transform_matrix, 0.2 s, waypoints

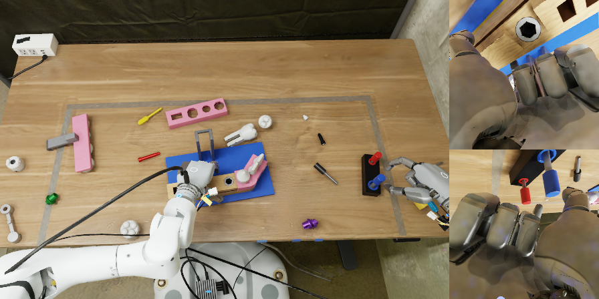R 426 -469 107, 27 52 -81, -94 34 -9, 37, tips -66 -141 228, -62 -188 229, -31 -146 129, -10 -149 126, 9 -156 117. L 449 7 50, 2 -17 -99, 99 12 0, 67, tips -59 127 220, -60 209 221, -20 149 122, 1 151 118, 20 157 110. Camera 107 0 1036, 42 -2 -91, -6 -100 0
right matrix: -0.223 -0.937 0.268 0.426 -0.782 0.337 0.525 -0.469 -0.582 -0.093 -0.808 0.107; gripper: 0.037; thumb: -0.066 -0.141 0.228; index: -0.062 -0.188 0.229; middle: -0.031 -0.146 0.129; ring: -0.010 -0.149 0.126; little: 0.009 -0.156 0.117
left matrix: -0.120 0.993 0.021 0.449 0.978 0.122 -0.170 0.007 -0.171 0.000 -0.985 0.050; gripper: 0.067; thumb: -0.059 0.127 0.220; index: -0.060 0.209 0.221; middle: -0.020 0.149 0.122; ring: 0.001 0.151 0.118; little: 0.020 0.157 0.110

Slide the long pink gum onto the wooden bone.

right matrix: -0.224 -0.937 0.268 0.426 -0.781 0.337 0.525 -0.469 -0.582 -0.092 -0.808 0.107; gripper: 0.040; thumb: -0.065 -0.142 0.228; index: -0.061 -0.187 0.229
left matrix: -0.119 0.993 0.022 0.451 0.977 0.121 -0.178 0.005 -0.179 0.000 -0.984 0.052; gripper: 0.027; thumb: -0.054 0.138 0.219; index: -0.055 0.195 0.221
